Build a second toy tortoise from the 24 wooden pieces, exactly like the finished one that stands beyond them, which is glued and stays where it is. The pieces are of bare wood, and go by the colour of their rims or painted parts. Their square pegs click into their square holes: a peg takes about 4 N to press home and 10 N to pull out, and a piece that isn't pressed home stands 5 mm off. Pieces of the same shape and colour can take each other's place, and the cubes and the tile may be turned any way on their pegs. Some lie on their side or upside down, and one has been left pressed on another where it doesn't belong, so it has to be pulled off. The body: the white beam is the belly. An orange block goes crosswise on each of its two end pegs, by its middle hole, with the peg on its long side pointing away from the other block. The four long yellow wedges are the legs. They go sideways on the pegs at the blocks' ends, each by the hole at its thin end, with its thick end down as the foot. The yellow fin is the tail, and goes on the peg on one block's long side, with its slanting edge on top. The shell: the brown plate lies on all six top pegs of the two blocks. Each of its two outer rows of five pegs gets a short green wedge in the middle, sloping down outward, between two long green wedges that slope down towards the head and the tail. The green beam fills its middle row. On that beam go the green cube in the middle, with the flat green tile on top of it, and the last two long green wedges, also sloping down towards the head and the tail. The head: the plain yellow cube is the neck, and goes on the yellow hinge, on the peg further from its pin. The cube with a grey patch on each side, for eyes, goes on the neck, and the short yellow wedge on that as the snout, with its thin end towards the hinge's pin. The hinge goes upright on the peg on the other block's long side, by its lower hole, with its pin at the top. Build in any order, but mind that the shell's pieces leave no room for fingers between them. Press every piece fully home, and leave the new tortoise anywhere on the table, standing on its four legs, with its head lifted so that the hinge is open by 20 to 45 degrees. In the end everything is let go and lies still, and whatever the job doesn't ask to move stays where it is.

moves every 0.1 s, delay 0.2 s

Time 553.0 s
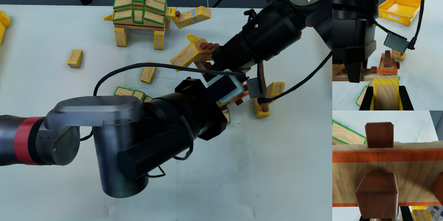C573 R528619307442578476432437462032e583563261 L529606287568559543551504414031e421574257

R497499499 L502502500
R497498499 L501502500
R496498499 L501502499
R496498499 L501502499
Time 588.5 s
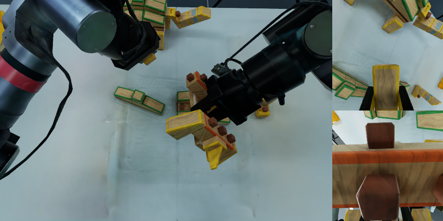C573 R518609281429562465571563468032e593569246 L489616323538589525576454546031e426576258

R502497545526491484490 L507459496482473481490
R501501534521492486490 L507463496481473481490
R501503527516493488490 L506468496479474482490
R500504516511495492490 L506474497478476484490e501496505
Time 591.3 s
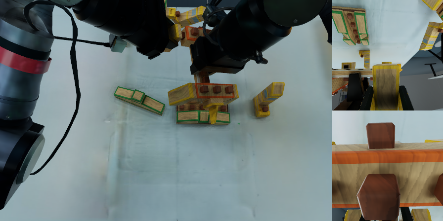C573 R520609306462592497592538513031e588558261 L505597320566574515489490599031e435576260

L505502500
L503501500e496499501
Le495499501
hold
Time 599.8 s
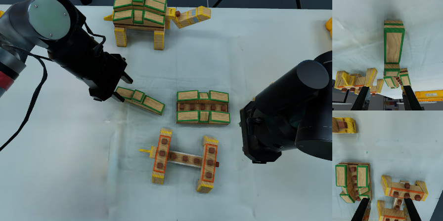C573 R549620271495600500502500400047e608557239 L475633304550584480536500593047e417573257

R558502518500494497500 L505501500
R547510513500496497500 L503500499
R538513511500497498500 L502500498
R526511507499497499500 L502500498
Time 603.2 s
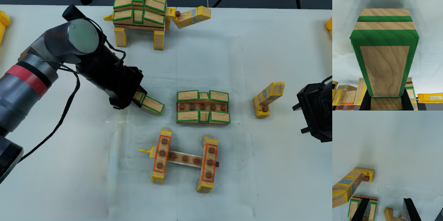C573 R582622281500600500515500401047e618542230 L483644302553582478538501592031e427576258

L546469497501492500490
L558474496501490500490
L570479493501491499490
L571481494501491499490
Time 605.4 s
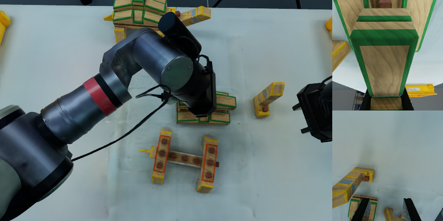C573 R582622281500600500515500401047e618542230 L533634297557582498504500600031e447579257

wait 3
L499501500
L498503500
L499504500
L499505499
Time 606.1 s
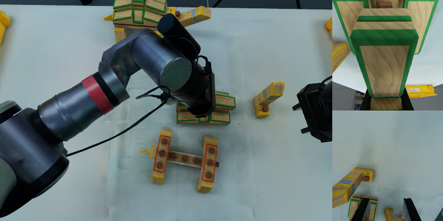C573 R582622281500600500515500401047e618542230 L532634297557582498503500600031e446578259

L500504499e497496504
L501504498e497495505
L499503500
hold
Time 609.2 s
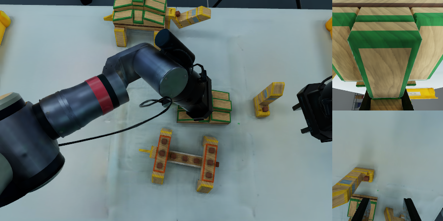C573 R582622281500600500515500401047e618542230 L533643298560580499504499600031e446576261

L496507497499499506490
L497506497499500507490
L499504496500501507490
L498503497500501503490
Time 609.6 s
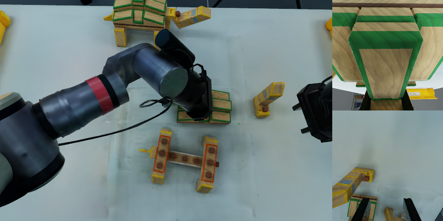C573 R582622281500600500515500401047e618542230 L533643298559581499503499600031e446576261

L498502497
L498501498499500499490e494497503
L498499499499500498490e494496504
L498499500
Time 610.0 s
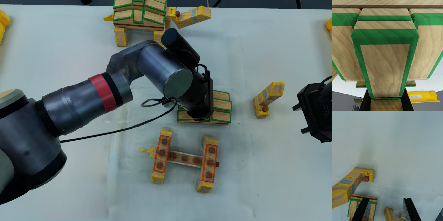C573 R582622281500600500515500401047e618542230 L533643298556583498504499600031e447575262

hold
hold
hold
L500490500
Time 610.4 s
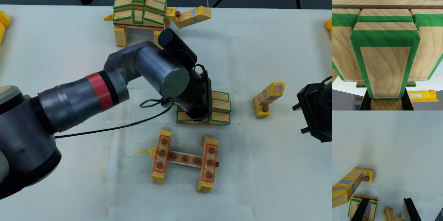C573 R582622281500600500515500401047e618542230 L532643297557582498504500600031e445574263

L500480500
L498468496
L496461491501501500490
L491456478501503500490
L487454467501505500490
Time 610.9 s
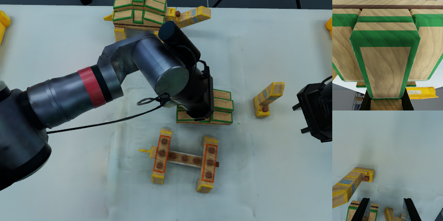C573 R582622281500600500515500401047e618542230 L531634295557582497504501600031e441572264

L482462455501506500490
L479470449501505500490e469506486
L478484446500506500490e472512480
L480492448500506499490
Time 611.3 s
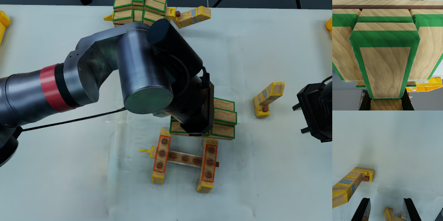C573 R582622281500600500515500401047e618542230 L527619283556582495509500600031e431570265

L483508460500504500490
L487519468499503500490
L492521483
L497517493
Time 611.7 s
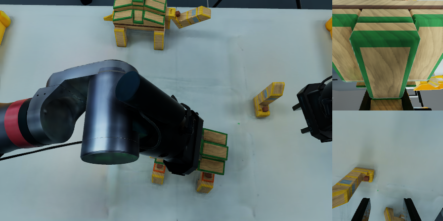C573 R582622281500600500515500401047e618542230 L518617262556582490518499598031e420574257

L500509500
L500504500e501505495
Le501504496
hold
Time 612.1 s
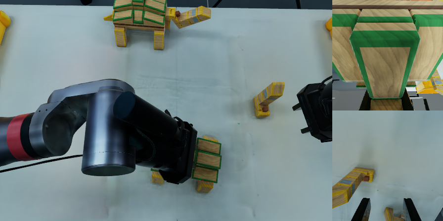C573 R582622281500600500515500401047e618542230 L516623259555583489519500598031e418576254

hold
hold
R490495498498496504500
R480489496495493509500
R462483493491489517500
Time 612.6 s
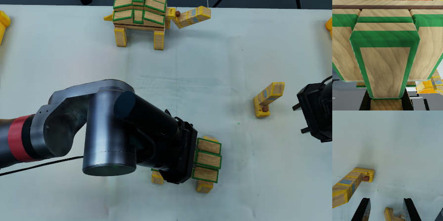C573 R581622280499600499517499401047e618542231 L516623259556582489518500598031e419577253

R449481490489486522500
R440483489489485525500
R437486488489484526500
R445493490491487525500
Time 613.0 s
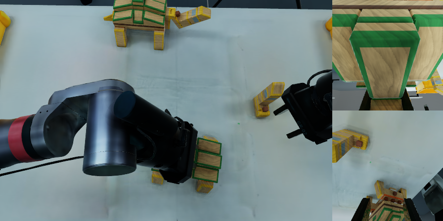C573 R568617277479597486532493406047e617543233 L516623259556582489518500598031e419577253

R454499491493489522500
R470502493495493516500e484526504
R478502496497495511500e487520502
R490502499498498506500
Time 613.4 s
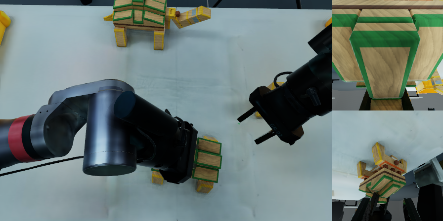C573 R544613272450580466554498416047e610555238 L516623259556582489518500598031e419577253

R496501500
hold
hold
hold
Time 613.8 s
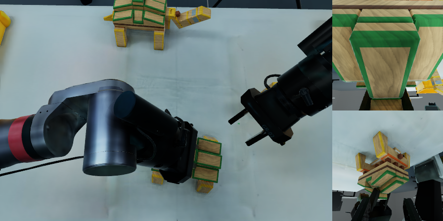C573 R541614271445575463556500417047e607559239 L516623259556582489518500598031e419577253

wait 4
L501501499500500499490
L502503499
L501503499
L500502499
hold
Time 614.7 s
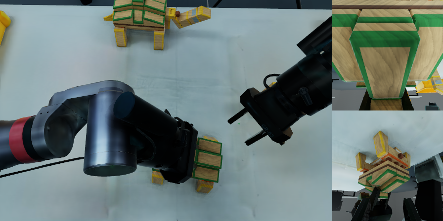C573 R540614271445575463556500417047e607559239 L517623259556582490518500598031e419577252

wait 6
L500501499
L500503500
L500504500
L500504500
L500503499
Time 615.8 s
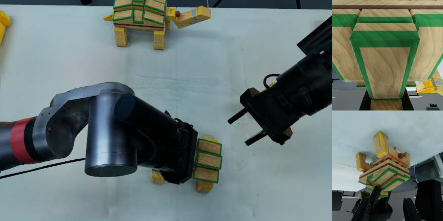C573 R540614271445575463556500417047e607559239 L517624259556582489518500598031e418577252

L500503500
L500502500
hold
hold
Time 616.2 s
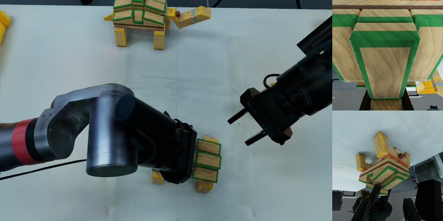C573 R540614271445575463556500417047e607559239 L517625259556582489518500598031e418578252

hold
L501503499
L500505499
L500506499
L499508500
L499510500
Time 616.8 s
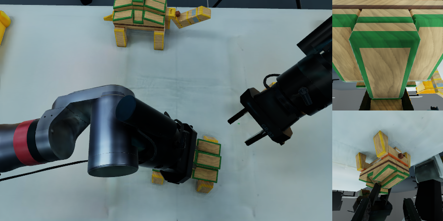C573 R540614271445575463556500417047e607559239 L517626259557582490518500598031e418578251

L497511500
L495511500500500501490
L494511500500500500490
L492511500
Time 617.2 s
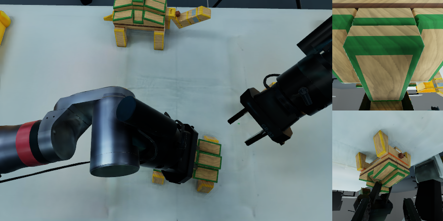C573 R540614271445575463556500417047e607559239 L518627259558581489519499598031e418578251

L491512500499499501490
L493511500499499503490
L495509499500499506490
L497508499500500508490
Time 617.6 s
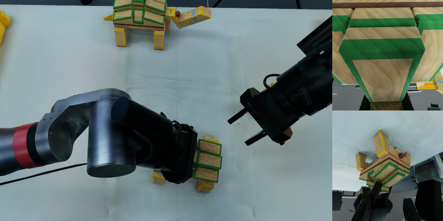C573 R540614271445575463556500417047e607559239 L518627259561579490519498598031e418579250

L498507499500500507490
L496506499500500504490
L495505499500500501490
L495504500
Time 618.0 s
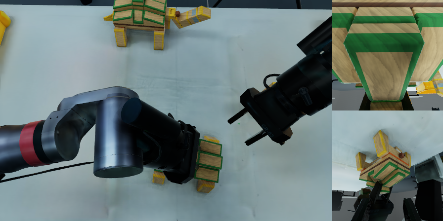C573 R540614271445575463556500417047e607559239 L519627259557582490518499598031e420579251

L494502500499500500490
L495502500
L496502500
L497502500
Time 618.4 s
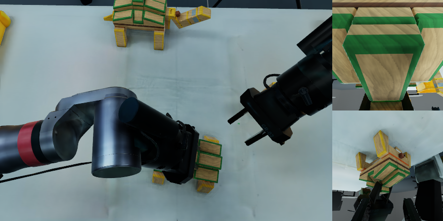C573 R540614271445575463556500417047e607559239 L518627258557581490519499598031e419579251

L497502501
L497502501
L497502500
L497502500
L497502500
L498502501
L498502500
L499502500
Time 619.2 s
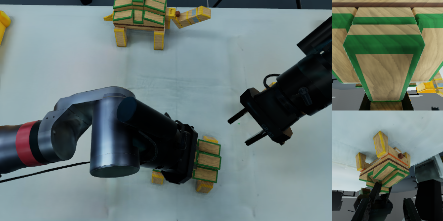C573 R540614271445575463556500417047e607559239 L518627258557581489519500598031e419578251

L499502500
L499502500
L499502500
L499502500
L499502500
L499502500
L499502500
L498504500
L497506500500500499490
L496507500
L494509500499500499490
L494510499
L494512499499499500490
L494512499
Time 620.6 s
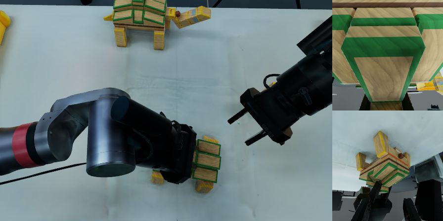C573 R540614271445575463556500417047e607559239 L517627258560579489519499598031e417578250

L500500500
L500500500500500500490
L505495502
L504495502
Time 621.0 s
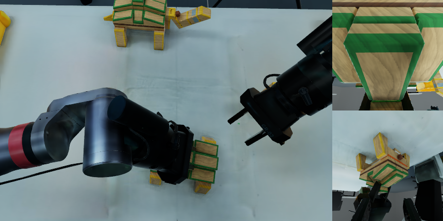C573 R540614271445575463556500417047e607559239 L516628258560579489519500598031e416578250

L504495501
L505495501
L505495501
R503499502499505496500 L505496501
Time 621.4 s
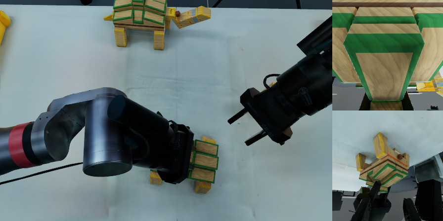C573 R540614271445575463556500417047e607559239 L516628258560580489519500598031e416578250

R506498505498510493500 L505496501
R511497510497517488500 L504496501
R515497513495524483500 L503496501
R518498516494528482500 L503497500
R520498518495531482500 L502498499
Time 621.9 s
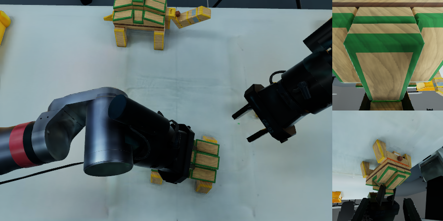C573 R543613274449580469538488408047e609556239 L516627259560579489519500598031e416578250

R522500520496533484500
R522502521498533485500
R524505521498534486500
R523504520499535486500
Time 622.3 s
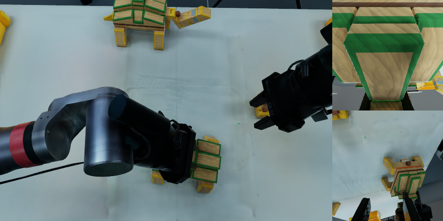C573 R551613282459590484487476404047e612551238 L517626258561579489519499598031e417578250

R524505520499535486500e501501497
R523505520499534487500e497505501
R521506519500535489500
R521507520501535490500
